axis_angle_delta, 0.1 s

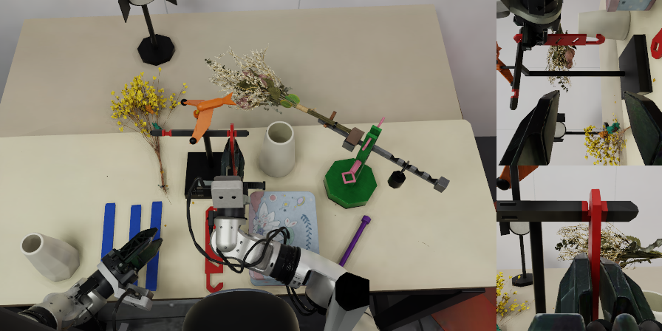R 375 10 204, 96 -7 27, -7 -100 1, 5. L 239 158 113, 67 -75 -1, 0 1 -100, 49. Camera -9 -3 864, 46 -2 -89, -5 -100 -1

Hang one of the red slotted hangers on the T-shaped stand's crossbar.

right position: 0.0 -0.1 -0.3; rotation: 0.14 0.99 0.00 0.5; gripper: 1.8
left position: 0.0 0.0 0.0; rotation: -0.32 -0.95 0.04 0.1; gripper: 4.9
